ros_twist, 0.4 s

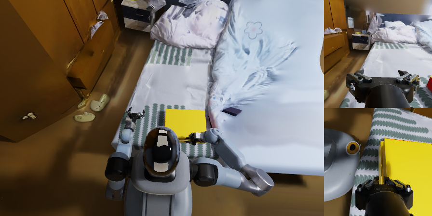R 298 -185 76, 14 49 -86, 99 1 16, 15. L 532 210 143, 94 -13 -31, -13 -99 3, 103. Camera -142 2 1398, 48 1 -88, 6 -100 2

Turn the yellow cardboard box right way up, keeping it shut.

right_twist: {linear: {x: 0.001, y: 0.015, z: -0.025}, angular: {x: 0.00, y: 0.00, z: 0.00}}
right_gripper: {position: 0.014}
left_twist: {linear: {x: 0.000, y: 0.000, z: 0.000}, angular: {x: 0.00, y: 0.00, z: 0.00}}
left_gripper: {position: 0.103}
